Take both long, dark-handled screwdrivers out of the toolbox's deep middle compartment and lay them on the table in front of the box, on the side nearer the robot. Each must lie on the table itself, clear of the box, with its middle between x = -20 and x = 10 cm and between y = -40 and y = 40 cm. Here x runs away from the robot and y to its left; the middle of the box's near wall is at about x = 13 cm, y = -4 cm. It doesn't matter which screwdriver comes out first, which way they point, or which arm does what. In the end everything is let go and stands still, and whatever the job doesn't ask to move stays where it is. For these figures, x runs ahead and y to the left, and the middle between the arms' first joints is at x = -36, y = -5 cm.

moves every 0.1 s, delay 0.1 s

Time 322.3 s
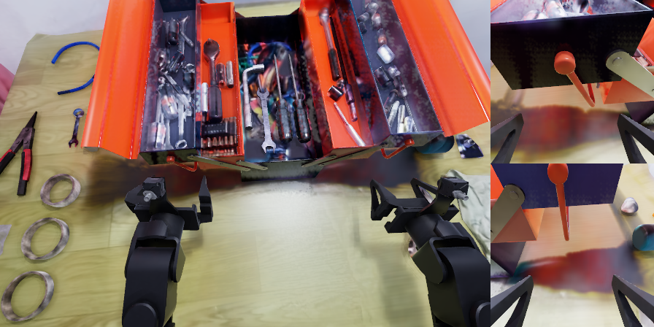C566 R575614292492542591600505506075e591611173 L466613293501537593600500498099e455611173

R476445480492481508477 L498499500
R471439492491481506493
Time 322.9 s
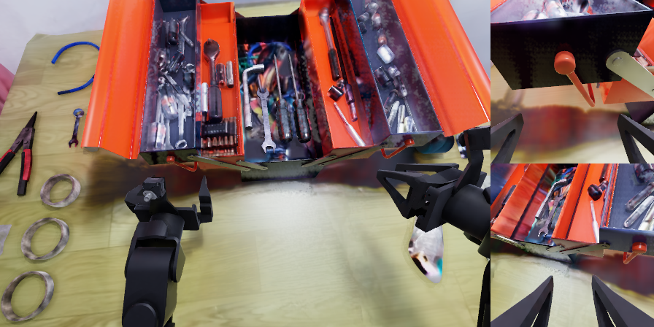C566 R554588291458563565590524535041e594607201 L466613293501537593600500498099e455611173

R447491548488495500500e483475575
R452502548489498494500
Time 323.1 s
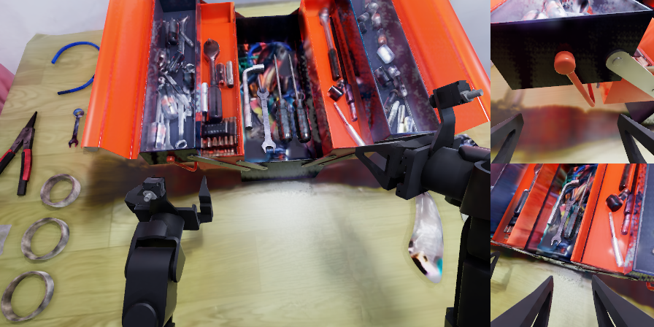C566 R547585298455566560589528536041e592604213 L466613293501537593600500498099e455611173

R452506548489501493500
R451518542490507490500e467472550
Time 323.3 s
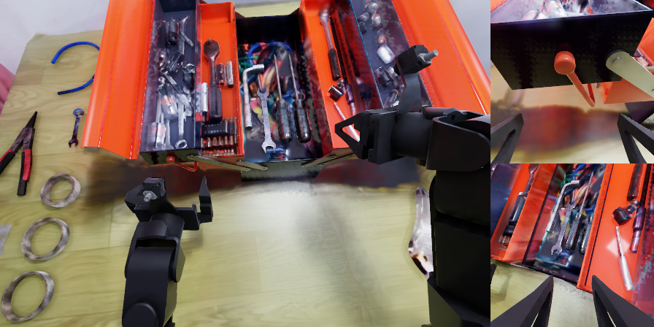C566 R539585308460572556591525533041e588599225 L466613293501537593600500498099e455611173

R460527540493514484500e468471544
R467536531493513481500
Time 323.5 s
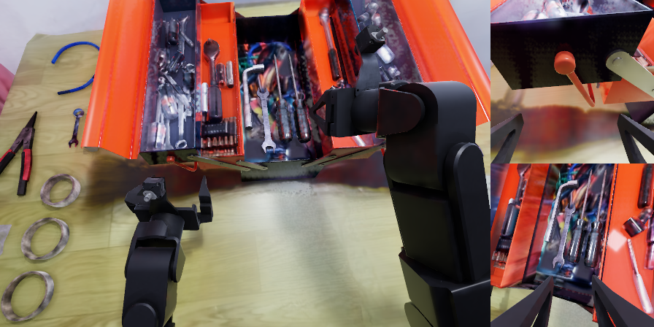C566 R532588317471578555596519523041e581593235 L466613293501537593600500498099e455611173

R469539526492514484500
R477535520493509490500
